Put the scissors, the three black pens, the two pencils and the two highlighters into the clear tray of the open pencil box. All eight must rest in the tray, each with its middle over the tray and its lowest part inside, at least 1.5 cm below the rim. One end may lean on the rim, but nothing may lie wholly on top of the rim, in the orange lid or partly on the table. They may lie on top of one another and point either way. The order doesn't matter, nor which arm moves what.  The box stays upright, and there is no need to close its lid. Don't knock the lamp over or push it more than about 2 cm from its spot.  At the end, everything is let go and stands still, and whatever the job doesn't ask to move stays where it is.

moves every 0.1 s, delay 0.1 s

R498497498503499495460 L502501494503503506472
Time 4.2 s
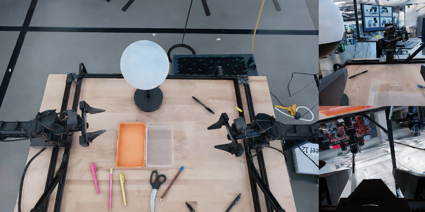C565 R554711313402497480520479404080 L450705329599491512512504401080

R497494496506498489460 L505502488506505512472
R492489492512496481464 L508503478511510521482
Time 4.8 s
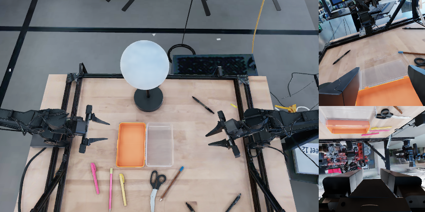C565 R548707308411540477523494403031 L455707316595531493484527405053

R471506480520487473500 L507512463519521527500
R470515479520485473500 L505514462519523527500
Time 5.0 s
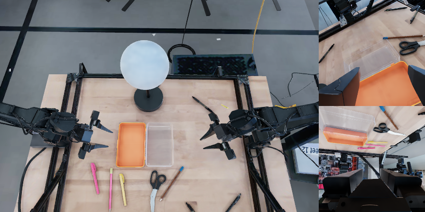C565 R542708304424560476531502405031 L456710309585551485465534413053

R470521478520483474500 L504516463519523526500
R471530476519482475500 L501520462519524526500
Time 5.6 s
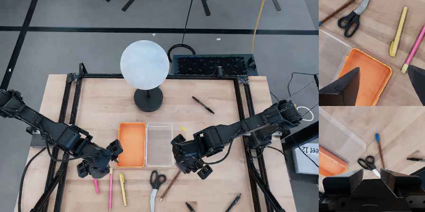C565 R526728290476597489567508426031 L457722286535592484413525458053

R492556483511485483500 L488525466517525523500
R497545489507490489500 L488520474513519518500
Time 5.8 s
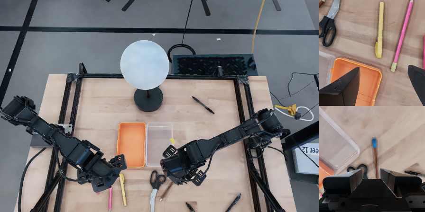C565 R524740286491600496576504435031 L455727278517598491404514477053

R500533495504495494500 L490515481509514513500
R500516499 L495508491504507507500
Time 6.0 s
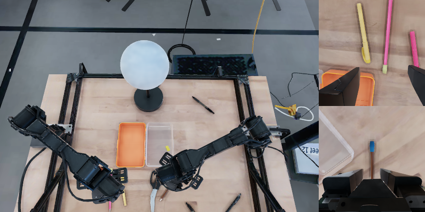C565 R524749285498600500581501441031 L453731273504600498401504491053

R499505499 L498503497502502503500
hold
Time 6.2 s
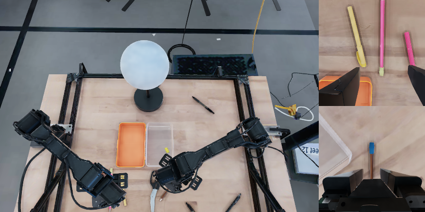C565 R524751285500600501581501441031 L452732272500600500400500495053

hold
hold
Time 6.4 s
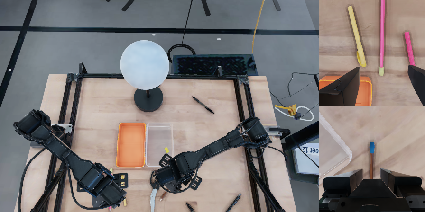C565 R524751284499600501581501441031 L452732272499600500400499494053

hold
L500510501500500500484
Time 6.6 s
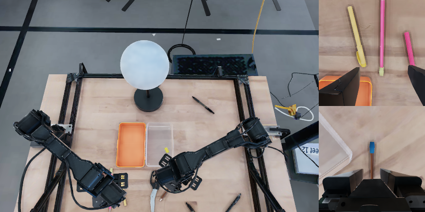C565 R524751284499600501581501441031 L452732272499600500400499494053

L500520502500500500484
L499535502500500500490
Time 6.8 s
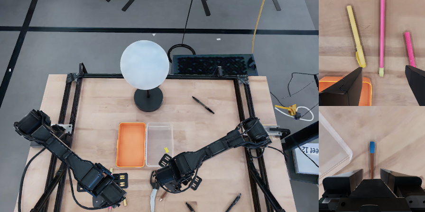C565 R524751284499600501581501441031 L452735272499600500400499494043

L500545502
L499541503
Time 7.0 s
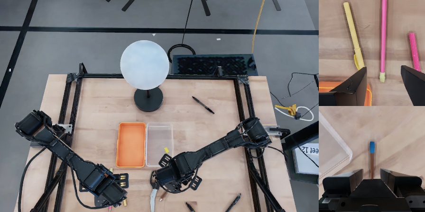C565 R524751284499600501581501441031 L452742272500600500400500494037

L500530503
L500515501
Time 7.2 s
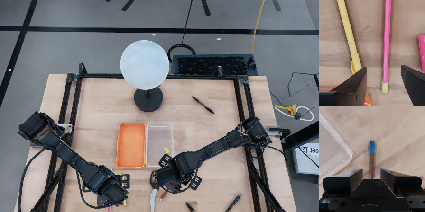C565 R524751284499600501581501441031 L452750273500600500400500494037

L499506501
hold
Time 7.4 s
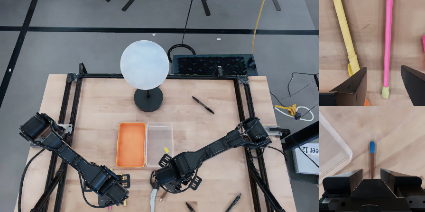C565 R524751284499600501581501441031 L452752273500600500400500494037

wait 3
R493505490
R486512482499501500500
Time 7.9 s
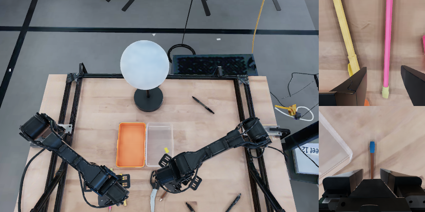C565 R523751284499600501581501441031 L452752273500600500400500494037

R488520483
R492525490
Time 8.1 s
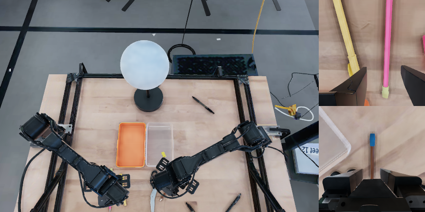C565 R521754280499600501581501441031 L452752273500600500400500494037

R496521496
R499514499
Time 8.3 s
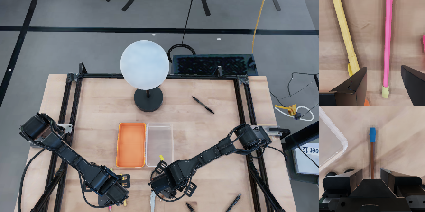C565 R519759279499600501581501441031 L452752273500600500400500494037

R500507500500501500469
R500503500500501500468
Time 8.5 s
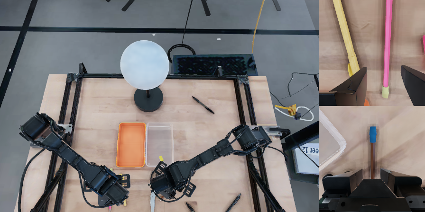C565 R519762279499600501580501441025 L452752273500600500400500494037

R500500500500500500481
R500500500500500500494
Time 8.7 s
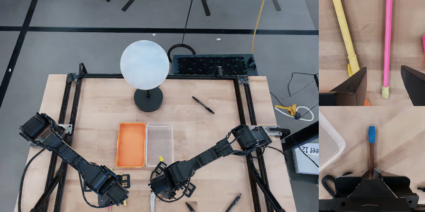C565 R519762279499600501580501440007 L452752273500600500400500494037

R500500500500500500494
R500500500500500500494
R500490500
R500479501
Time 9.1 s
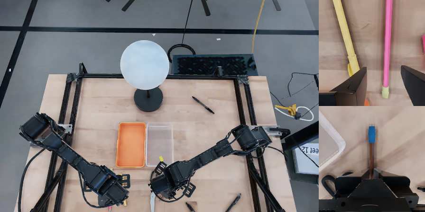C565 R519762279499600501580501440007 L452752273500600500400500494037

R496464509500498500494
R494455518500496500494
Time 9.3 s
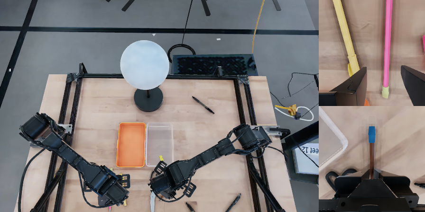C565 R519757279499600501580501440007 L452752273500600500400500494037

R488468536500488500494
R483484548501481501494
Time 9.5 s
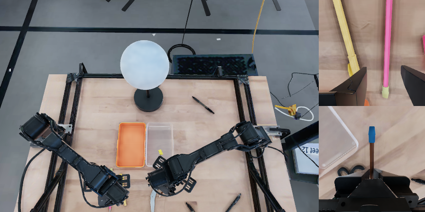C565 R517748284499600501583501444003 L452752273500600500400500494037

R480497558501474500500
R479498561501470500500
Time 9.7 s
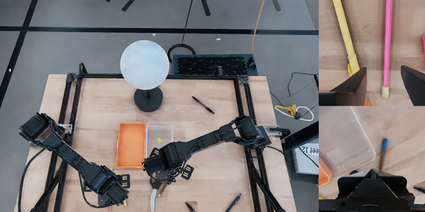C565 R514746294499600500590501457000 L452752273500600500400500494037

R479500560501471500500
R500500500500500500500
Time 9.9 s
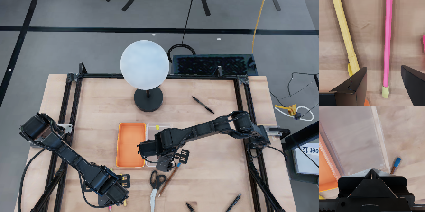C565 R510746307499600501597501477000 L452752273500600500400500494037

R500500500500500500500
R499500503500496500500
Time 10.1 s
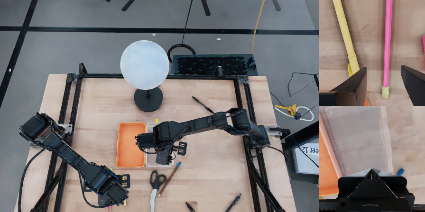C565 R510746307500600501597500477000 L452752273500600500400500494037

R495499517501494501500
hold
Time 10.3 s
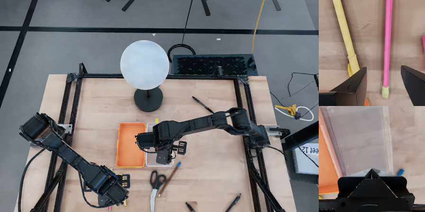C565 R509746311499600501598501483000 L452752273500600500400500494037

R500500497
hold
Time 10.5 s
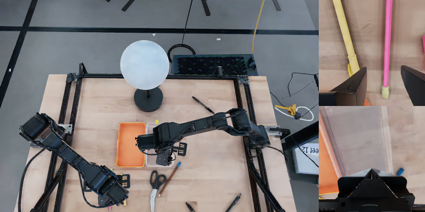C565 R509746310499600501598501482000 L452752273500600500400500494037

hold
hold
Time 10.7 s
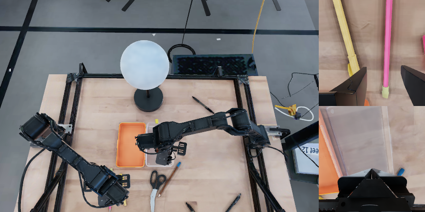C565 R508746310499600501598501481000 L452752273500600500400500494037

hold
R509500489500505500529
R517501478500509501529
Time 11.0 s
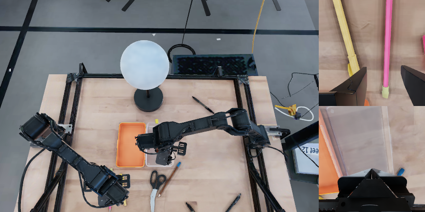C565 R509746309499600501598501481003 L452752273500600500400500494037

R529501461500521503522
R536500450501530505500
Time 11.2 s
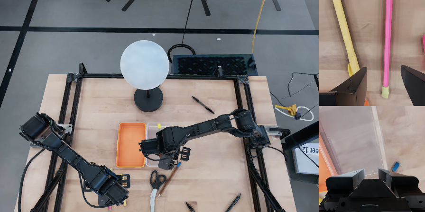C565 R513746304498600501596502473026 L452752273500600500400500494037

R533507454501527504500
R525514464501519503500
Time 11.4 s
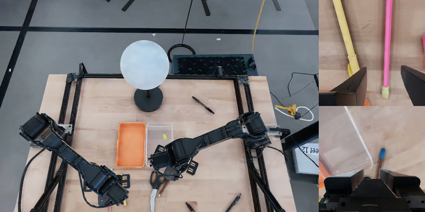C565 R521747293495600503588505453028 L452752273500600500400500494037

R513524482501509501500
R506530492500504501500
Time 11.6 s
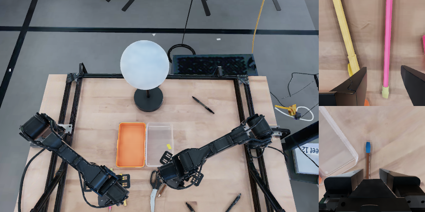C565 R525750287494600504583507444028 L452752273500600500400500494037

R501520499
R500507500
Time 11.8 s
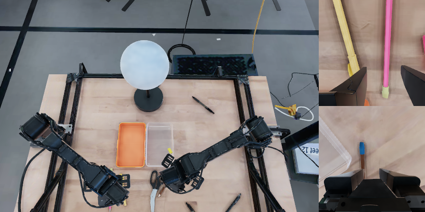C565 R526756286493600505581508443028 L452752273500600500400500494037

hold
hold
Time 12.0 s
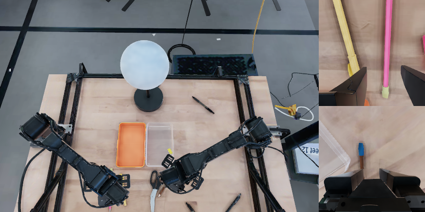C565 R526757286494600505581508443028 L452752273500600500400500494037

hold
hold
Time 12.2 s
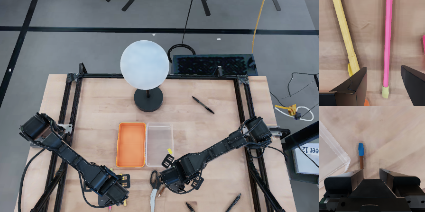C565 R526756286494600505581508443028 L452752273500600500400500494037

R500487500
R500475499
R492474496
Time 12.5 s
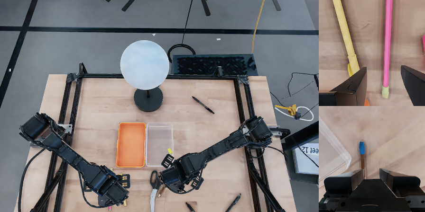C565 R525754286493600505581508442028 L452752273500600500400500494037

R484479493
R480506493
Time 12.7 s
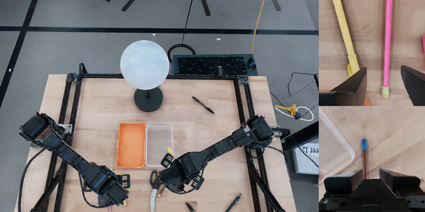C565 R524748285493600505581508442028 L452752273500600500400500494037

R480531495
R487538499
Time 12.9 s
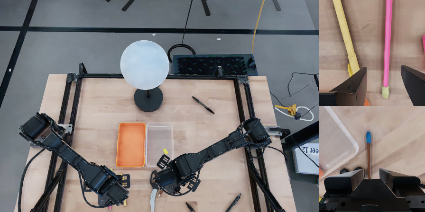C565 R520751283493600505581508442028 L452752273500600500400500494037

R493529500
R497519500
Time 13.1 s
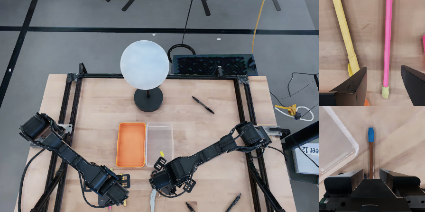C565 R517758283493600505581508442028 L452752273500600500400500494037

R499513501
R500506500501499500471
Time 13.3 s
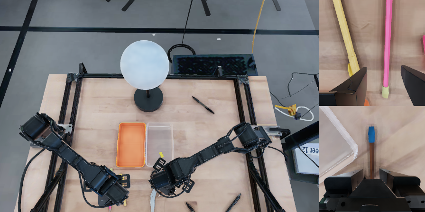C565 R517761283493600505581508442028 L452752273500600500400500494037

R500502500500499500471
R501502500500500499483
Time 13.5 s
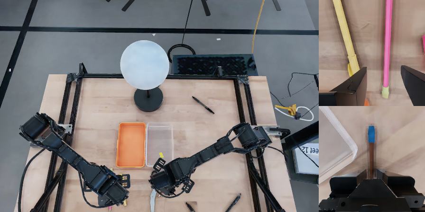C565 R517762283493600505581508443012 L452752273500600500400500494037

R501501500500500499494
R500489501500500500494
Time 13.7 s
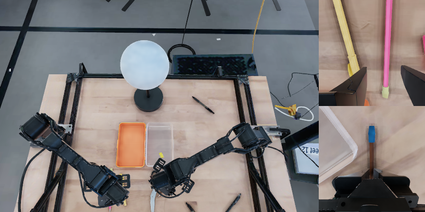C565 R517762283493600505582508443006 L452752273500600500400500494037

R500477501500500500494
R499463503
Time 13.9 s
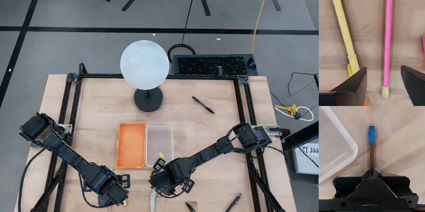C565 R517760283494600505582508443006 L452752273500600500400500494037

R499455504
R495469518500494500494
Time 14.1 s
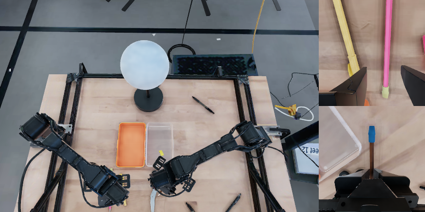C565 R517752284494600505581508443006 L452752273500600500400500494037

R491487530500490499494
R484498549500479498494
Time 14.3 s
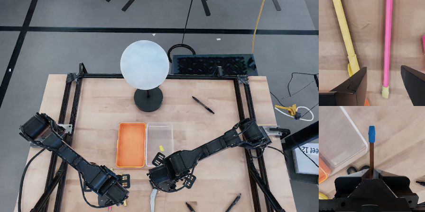C565 R515746288494600505584508447006 L452752273500600500400500494037

R480499559500470497494
R480499564500467496494
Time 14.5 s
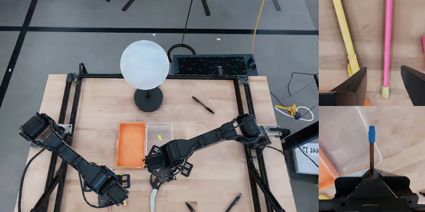C565 R512746298495600503592506460006 L452752273500600500400500494037

R480499563500468496494
R485499548500478498494
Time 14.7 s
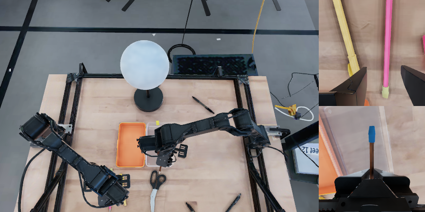C565 R508746312497600502598503482006 L452752273500600500400500494037

R488499536500487499494
R494500516500495499494
